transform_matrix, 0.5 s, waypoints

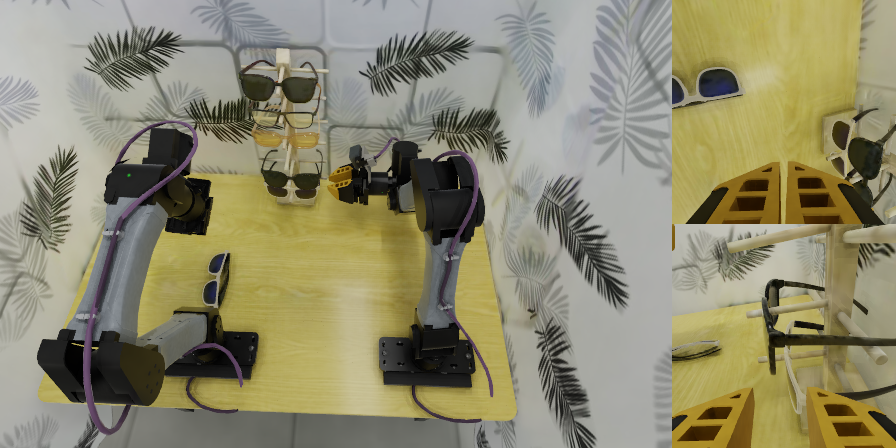R 374 -18 120, 4 100 -6, 99 -5 -14, 26. L 214 234 218, 39 3 -92, 92 -10 39, 0. Camera -195 -49 871, 52 2 -86, 4 -100 0
right matrix: 0.145 0.989 0.039 0.374 0.053 -0.047 0.997 -0.018 0.988 -0.142 -0.060 0.120; gripper: 0.026
left matrix: 0.077 0.916 0.393 0.214 0.995 -0.099 0.035 0.234 0.070 0.388 -0.919 0.218; gripper: 0.000

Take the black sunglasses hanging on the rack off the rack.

right matrix: 0.129 0.988 -0.082 0.366 0.078 0.073 0.994 0.031 0.989 -0.135 -0.068 0.116
left matrix: 0.078 0.916 0.394 0.215 0.994 -0.100 0.034 0.234 0.071 0.389 -0.918 0.218
